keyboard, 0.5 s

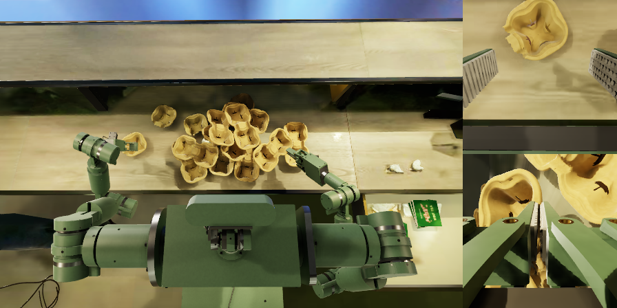R 241 1160 440, -44 61 66, 29 79 -54, 2. L -441 1109 438, 0 95 32, 100 0 0, 85. Camera 1270, -1 94 35, 100 1 0

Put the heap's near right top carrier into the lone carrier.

R> d22 r24 w24 q5 l3 x1
